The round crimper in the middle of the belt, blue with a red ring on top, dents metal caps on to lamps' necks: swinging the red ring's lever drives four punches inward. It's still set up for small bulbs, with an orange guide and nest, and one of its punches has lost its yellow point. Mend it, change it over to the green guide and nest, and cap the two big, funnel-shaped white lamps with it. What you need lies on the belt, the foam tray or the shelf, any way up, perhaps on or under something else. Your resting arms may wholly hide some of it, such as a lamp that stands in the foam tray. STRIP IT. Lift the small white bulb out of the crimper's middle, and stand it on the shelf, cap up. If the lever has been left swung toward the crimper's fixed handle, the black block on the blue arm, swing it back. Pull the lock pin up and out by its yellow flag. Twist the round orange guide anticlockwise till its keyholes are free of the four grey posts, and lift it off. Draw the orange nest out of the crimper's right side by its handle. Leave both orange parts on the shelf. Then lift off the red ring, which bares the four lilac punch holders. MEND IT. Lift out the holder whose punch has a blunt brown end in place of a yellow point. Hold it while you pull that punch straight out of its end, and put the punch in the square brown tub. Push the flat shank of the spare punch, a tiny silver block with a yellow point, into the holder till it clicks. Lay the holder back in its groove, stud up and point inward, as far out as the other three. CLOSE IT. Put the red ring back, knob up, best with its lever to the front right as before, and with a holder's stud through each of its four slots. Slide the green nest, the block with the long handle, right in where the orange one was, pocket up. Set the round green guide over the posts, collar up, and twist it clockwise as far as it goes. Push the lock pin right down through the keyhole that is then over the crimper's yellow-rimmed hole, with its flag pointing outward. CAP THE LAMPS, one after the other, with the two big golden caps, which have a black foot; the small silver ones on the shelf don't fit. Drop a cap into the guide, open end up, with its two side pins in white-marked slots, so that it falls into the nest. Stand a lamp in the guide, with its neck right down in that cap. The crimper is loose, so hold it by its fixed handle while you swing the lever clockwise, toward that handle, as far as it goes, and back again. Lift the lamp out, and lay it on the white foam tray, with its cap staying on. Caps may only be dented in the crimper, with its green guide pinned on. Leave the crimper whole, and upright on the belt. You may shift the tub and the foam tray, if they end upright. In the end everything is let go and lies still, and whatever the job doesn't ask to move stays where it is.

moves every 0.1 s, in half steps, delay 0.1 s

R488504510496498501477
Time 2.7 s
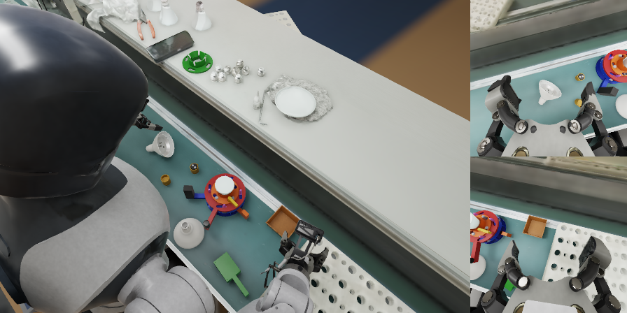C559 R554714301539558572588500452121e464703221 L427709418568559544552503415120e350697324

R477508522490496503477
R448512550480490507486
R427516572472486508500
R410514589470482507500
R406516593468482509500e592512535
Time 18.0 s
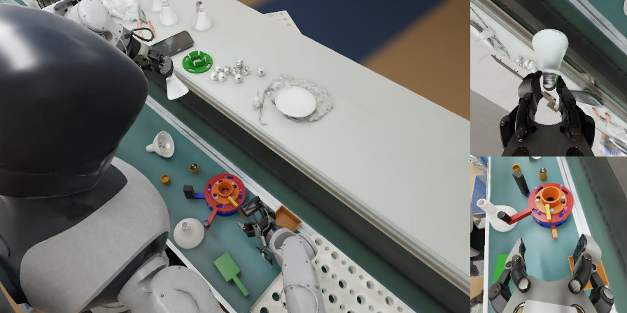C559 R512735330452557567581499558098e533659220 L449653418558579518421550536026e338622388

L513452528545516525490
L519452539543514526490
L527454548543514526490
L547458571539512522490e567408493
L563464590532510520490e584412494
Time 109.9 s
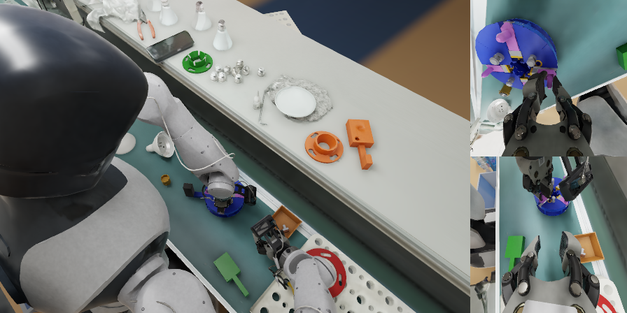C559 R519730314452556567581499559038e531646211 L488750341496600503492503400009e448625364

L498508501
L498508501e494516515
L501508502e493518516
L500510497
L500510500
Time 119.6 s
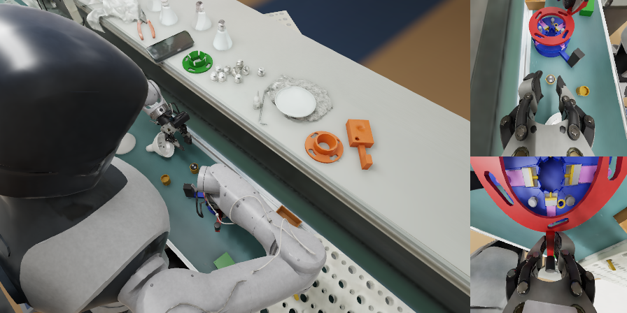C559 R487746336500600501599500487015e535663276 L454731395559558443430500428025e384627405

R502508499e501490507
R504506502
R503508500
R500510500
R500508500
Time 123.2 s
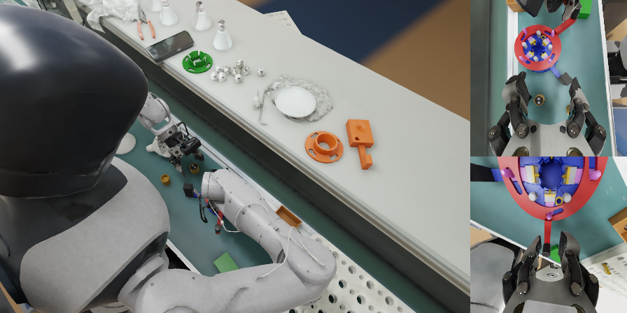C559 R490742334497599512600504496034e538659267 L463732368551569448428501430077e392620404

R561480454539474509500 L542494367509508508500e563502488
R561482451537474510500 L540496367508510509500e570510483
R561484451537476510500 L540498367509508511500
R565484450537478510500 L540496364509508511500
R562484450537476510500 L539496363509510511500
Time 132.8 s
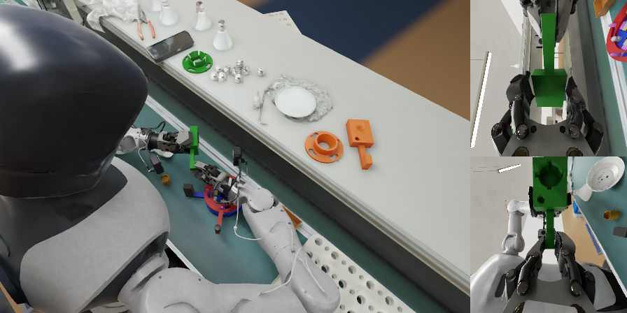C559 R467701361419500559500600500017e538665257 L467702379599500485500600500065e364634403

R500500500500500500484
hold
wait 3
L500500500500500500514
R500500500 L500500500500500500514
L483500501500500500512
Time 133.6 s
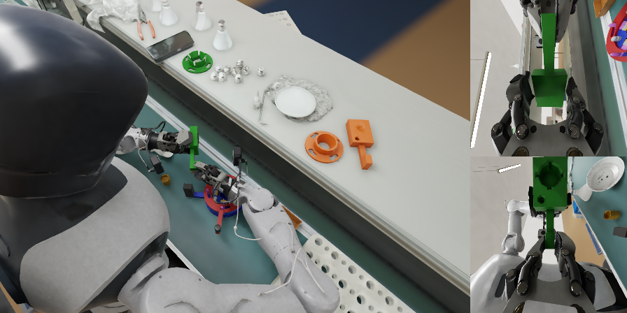C559 R467701361419500559500600499017e538666257 L467702379599500485500600500070e363634403

R501498502 L467500504
R501498502 L457504511498498501500
L457504511496498501500
R514498488503498495490 L468510506493496504500
R526498475505496488490 L478514505488492508500
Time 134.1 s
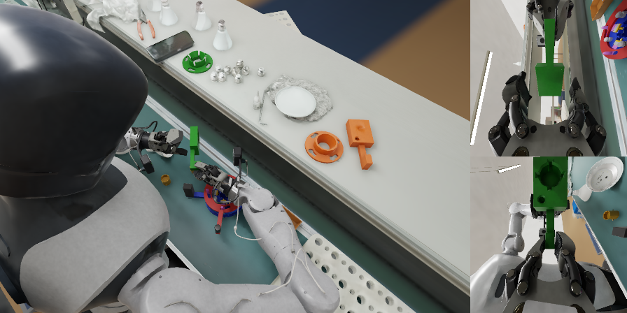C559 R467702361419500558500600500017e538665255 L458702379599500485499600498077e357633401

R559498452509494474490 L485530492473488515474
R583498430516490463490 L488540486463484521474
R604500422518488456490 L489548478458484522484e496512498
R609500418518488453490e500464413 L488550479458484522500e492516496
R611498417518490453490e492470413 L486548480457482523500
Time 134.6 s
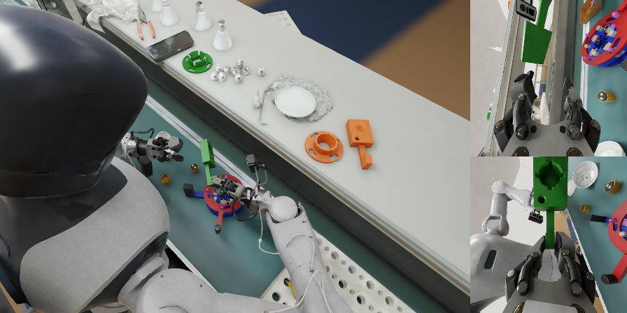C559 R485702345416519550529595513017e541656243 L455711377599513495486594469052e356634400

R609496418519490455490 L488546479457482523500
R605506419518490453490 L489546478457482523500
R603510426518490453490 L489548478457484523500
R588536434518488453490 L491546477457484521500
R577560445518490453490 L490546479457482521500e525506511
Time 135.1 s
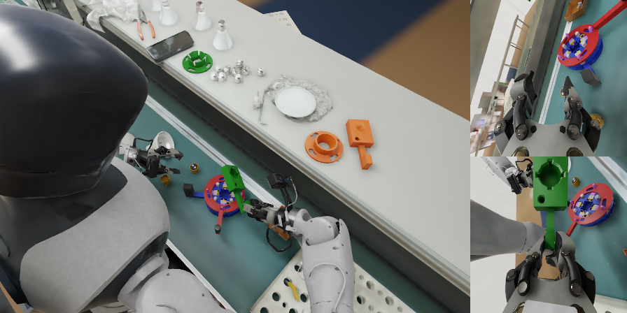C559 R510706324423546545562570535017e538649225 L452724372594534502477570433052e356637400

R556590458517490455490 L489548478457482523500e532504513
R543610467517488455490e486526480 L488548476460486524500
R530620470516488457490e486534486 L490544479458484522500
R525626474516488460490 L490546479458482522500e537502510
R522626471515488461490 L492542481461484519500e542500512
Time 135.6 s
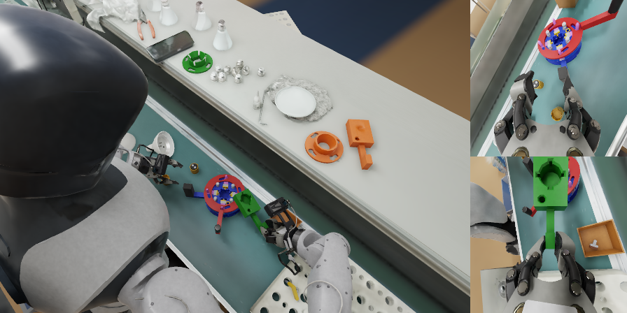C559 R524731315444568547580529553017e535652219 L449736367585553500479533408052e362639402

R521622475515488461490 L490542482464486520500
R511596483511492473490 L492534488472490516500
R501574489509494482490 L495526491476492512500
R494554502505496490490 L496518495484494509500e531496505
R486544509500500497490 L497512497491496505500e535494507
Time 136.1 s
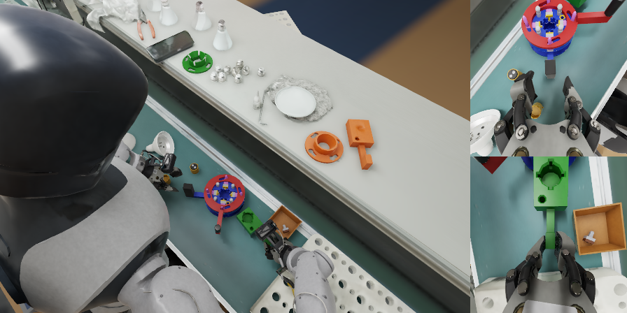C559 R529756310460576551579500562017e533659220 L447744363577564492487503401052e369639404

R487530516 L497506500
R488522513 L498504501
R494512508 Le521494503
R497504503 Le521494503
hold
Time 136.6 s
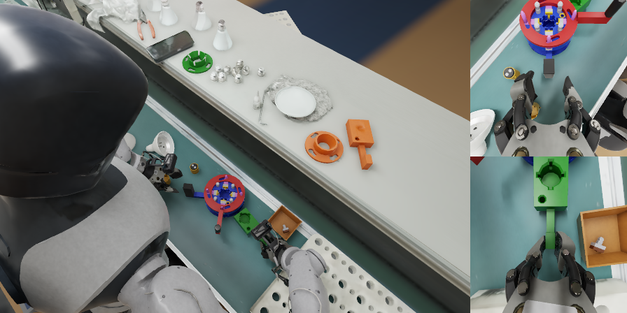C559 R526762313460576551579500562017e533662223 L447745362576564491488500401052e374638405

L498502504
hold
hold
hold
hold
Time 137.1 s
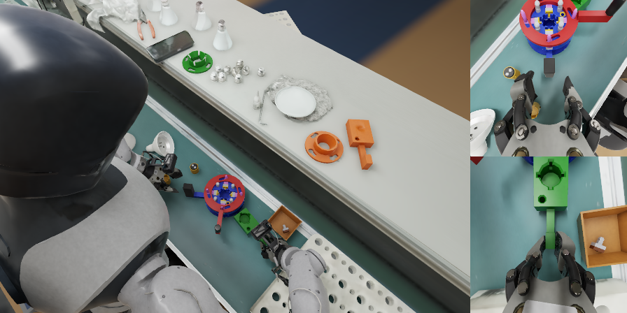C559 R526762313461576551579500562017e533662223 L447746362576565491488500401052e376638405

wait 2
R497502505500498500490 L513510500
R493504511500496500490 L524520498
R489502515 L535530492
R490500516 L539536491e633514493
R490498519 L529528488e610510488
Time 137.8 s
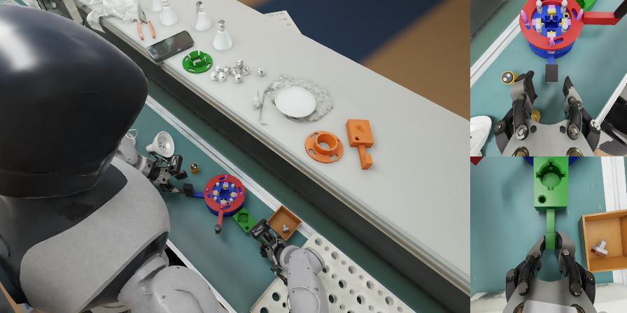C559 R525763314460577550578500563017e534663224 L453750363576564492490500401052e385641405

R487498519 L518518493
R487496519 L509510498500500500460
R487496516 L502504496500498500460e532500491
R492496512 L496502495500500500461e522498495
R495496507 L497502497500502500475
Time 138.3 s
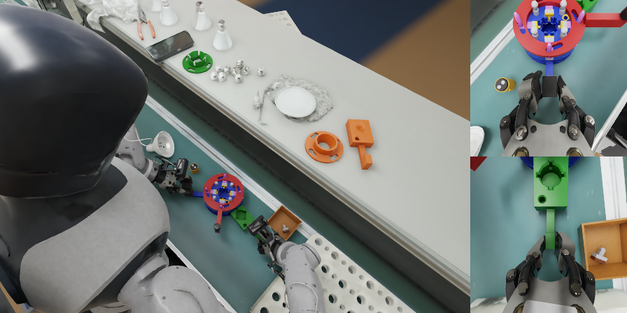C559 R523763317460577550578500563017e534664225 L457753362576564492490500401026e400642403

R500496506 L497502497500502500475
R500496506 L499502498500500500475
R498496504
R498496504
R498498504
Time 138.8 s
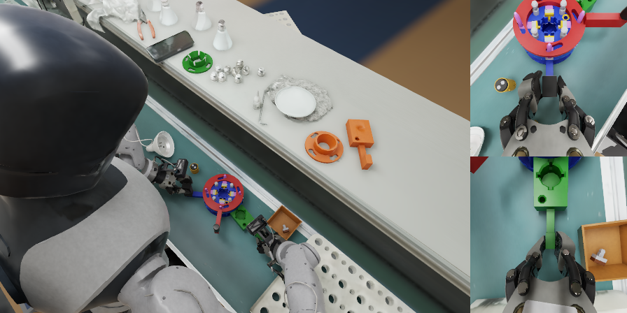C559 R523763317460577550578500563017e534665226 L457753362576564492489501401026e401642403

hold
hold
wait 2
R490500513
R479500525
R465500540
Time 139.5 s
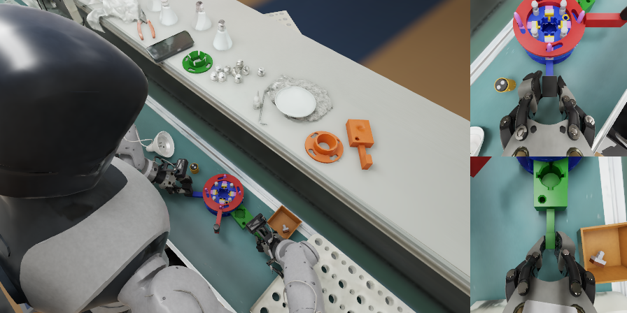C559 R522763319460577550578500562017e534665227 L457753362577564492489500401026e401642403

R458500546501498502490
R453498556
R451498557
R456498550
R464500541
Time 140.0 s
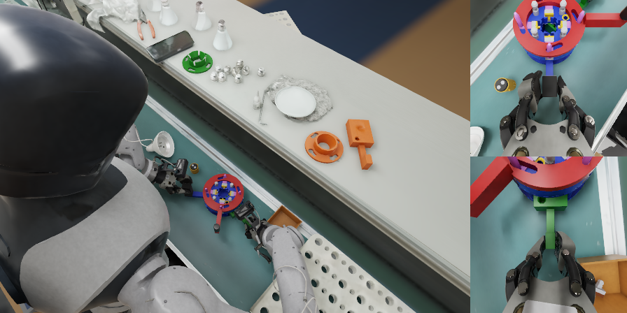C559 R512763331460576550578500563017e534670233 L457753362577564492489500401026e401642403

R473500530
R478500524e492520512
R486500517e492518506
R485502513
R491502508
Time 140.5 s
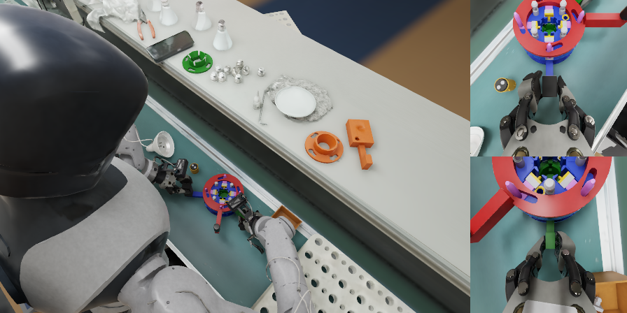C559 R507762338459576550578499563017e533674237 L457753362577564492489500401026e401642403

R494502502
R496502501
R496502501
R496502501
R496502501
R496502501
R496502501
R496502501501500502518 L499500498500500503527
R496502501501500502518 L499500498500500503527
R496504498500500500514 L500498500500502500522
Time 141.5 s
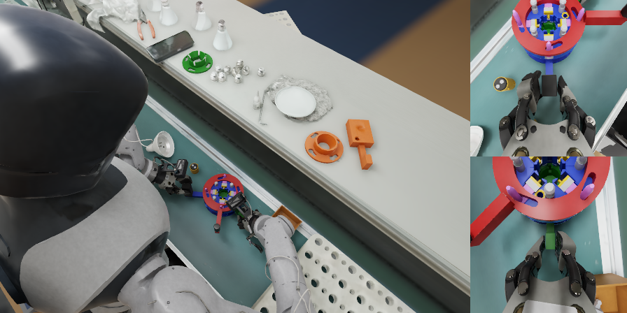C559 R506762339459576551578499563025e533674238 L456754361576565492489500401038e401642403

R500506494 L505496503500500497505
R499504496 L505496503
R499502496
hold
R506492492 L488490502
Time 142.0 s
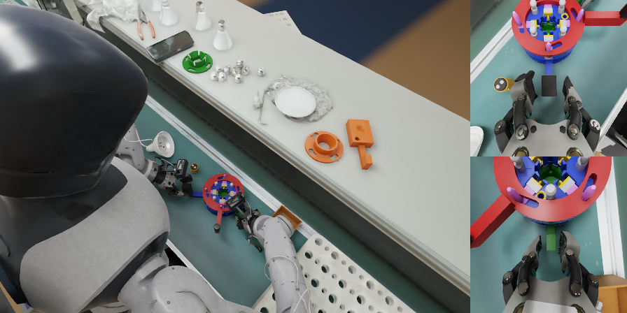C559 R506762339459576551578499563033e533674238 L456753361576564492489500401051e401641403

R511480485 L476480502
R519468482 L460466508
R524460479 L453456513e480450507
R521470485 L462444535498492507527e471424506
R515480490 L471436553496486511527
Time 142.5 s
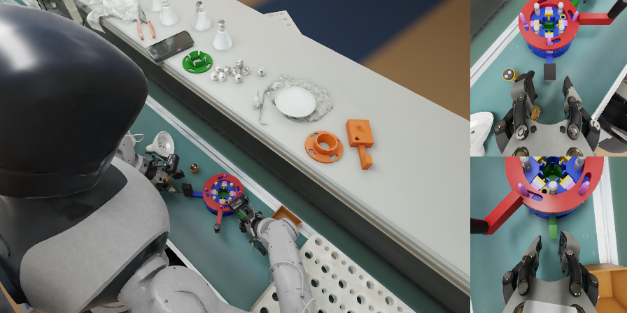C559 R508757334459576551577500563033e534671233 L448746363575565492490499401056e396632404

R506488498 L479418578498480510517
R504494502 L477410587498476513500
R503496503 L482402594499474514500
R503496503 L487398593499476514500e427366439
R503496503 L497394589498476513500e428376424
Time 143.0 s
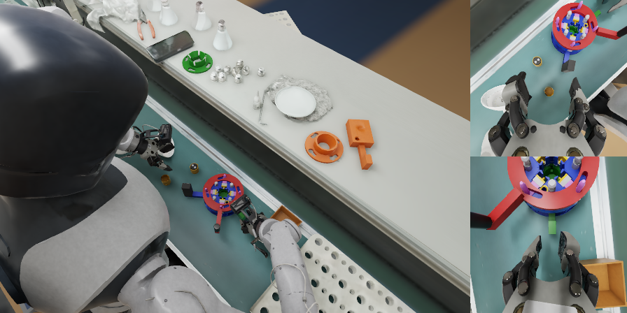C559 R509756333459576551578500563033e534669232 L441726382566575502510493401078e384602398

R503496503 L505388587499474511500
L515384579500476513500
L524384574500478513500
L531382574499478511500e467444421
L532382572499478511500e470460434
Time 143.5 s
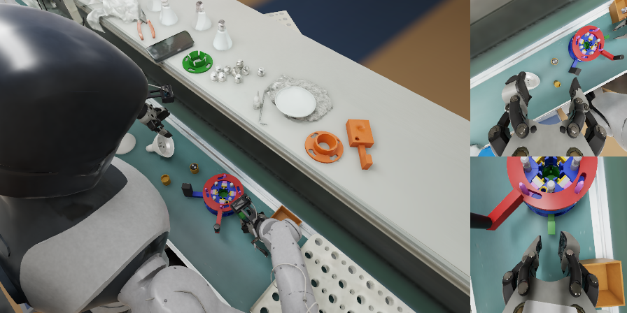C559 R510755333459576551578499563033e534669232 L442699401552585511534491406078e374577377

L534380568499478511500
L534382568500480513500
L535386570499480514500
L535390572499478514500e523492493
L544406583499476514500e542504519
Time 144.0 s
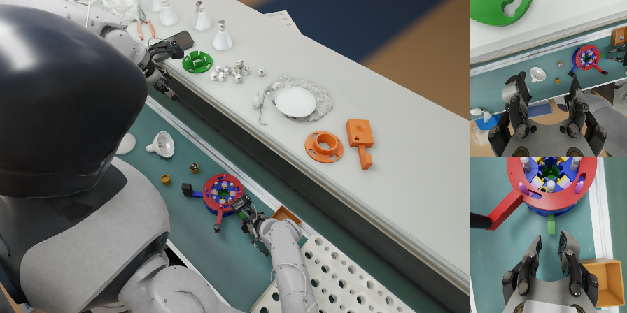C559 R510755333459576551578499563033e534669232 L448671418536592517554494416078e376570365

L555424590495474512500
L556456588496478514500
L558478584498482513500
L547494568496486511500
L539498556498488507500e556540542
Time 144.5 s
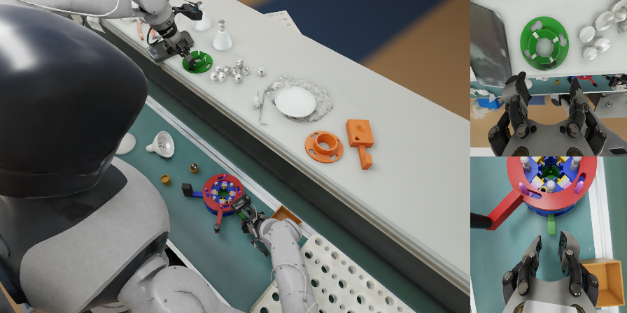C559 R510755333459576551578499563033e534669232 L461656439521596519570498429078e392574372

L525502536498492504500e534532531
L518502521500496503500
L508502512
L504502502
hold
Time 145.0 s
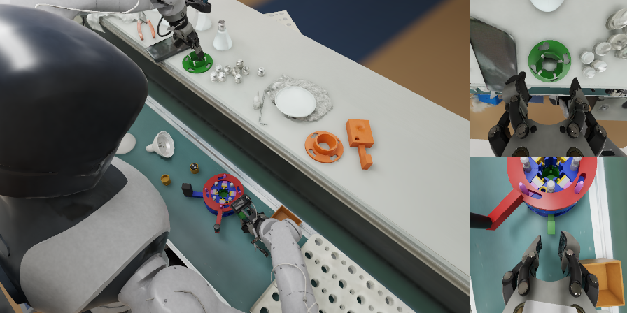C559 R510755333459576551578499563033e534669232 L465656446517597519574500433078e401580378

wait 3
L505514506
L510528512497502500500
L512546514
L510554512
L506542508
